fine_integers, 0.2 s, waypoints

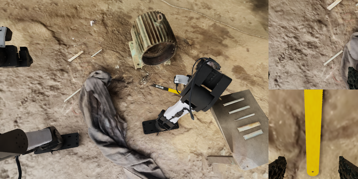R 173 -460 52, -1 1 -100, 90 -44 -1, 65. L 272 307 320, 46 0 -89, -1 -100 -1, 94. Camera -103 -22 778, 40 -16 -90, -18 -98 10
17340,-46042,5221,-26546,-16601,34,6548,27226,30721,32016,-30446,188,-7448,9400

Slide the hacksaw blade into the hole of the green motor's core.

17340,-46042,5221,-26635,-16557,-40,6642,27220,30716,32033,-30444,199,-7455,9400
